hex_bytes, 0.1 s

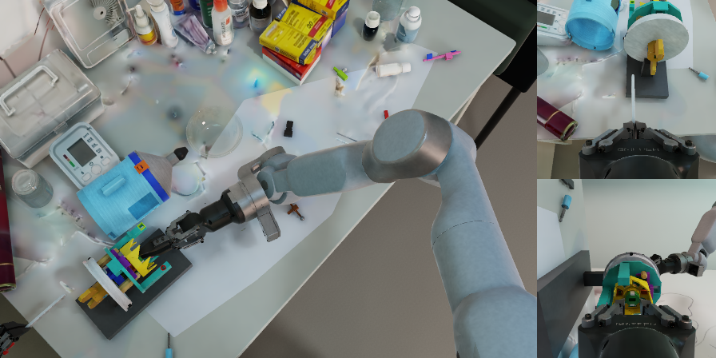R -225 1160 290, -87 1 -49, -2 -100 2, 22. L -422 1162 158, 37 88 31, 70 -4 -71, 4. Camera 1280, 0 94 35, 100 0 0

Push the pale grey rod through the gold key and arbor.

800800800800800800DDA80B8777F37E080A7EAFFF
